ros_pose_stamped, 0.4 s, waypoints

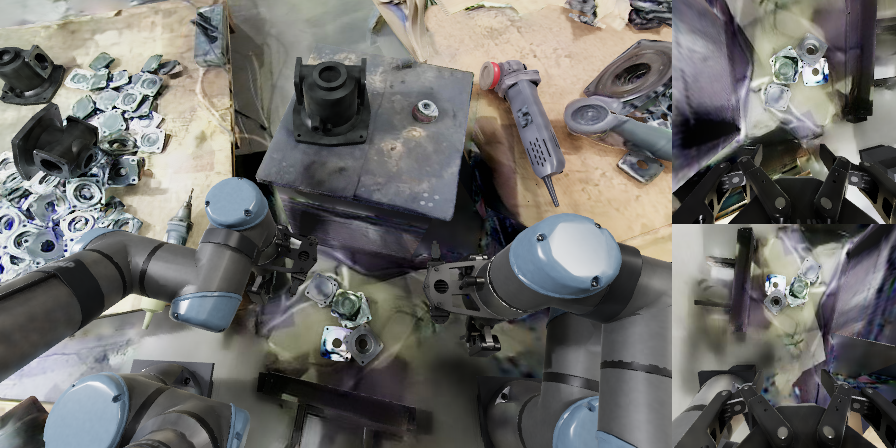R 179 -200 260, -1 0 -100, 100 0 -1, 88. L 259 146 162, -4 -1 -100, -97 25 3, 88. Camera 72 -1 871, 40 4 -92, 4 -100 -2
right_pose: {position: {x: 0.1792, y: -0.2003, z: 0.2601}, orientation: {x: -0.707, y: -0.707, z: 0.002, w: 0.002}}
right_gripper: {position: 0.0876}
left_pose: {position: {x: 0.2590, y: 0.1457, z: 0.1620}, orientation: {x: 0.613, y: -0.790, z: -0.009, w: 0.016}}
left_gripper: {position: 0.0876}

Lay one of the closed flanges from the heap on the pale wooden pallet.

right_pose: {position: {x: 0.1793, y: -0.2003, z: 0.2599}, orientation: {x: -0.706, y: -0.708, z: 0.002, w: 0.001}}
left_pose: {position: {x: 0.2612, y: 0.0598, z: 0.0646}, orientation: {x: 0.527, y: -0.850, z: 0.005, w: 0.001}}
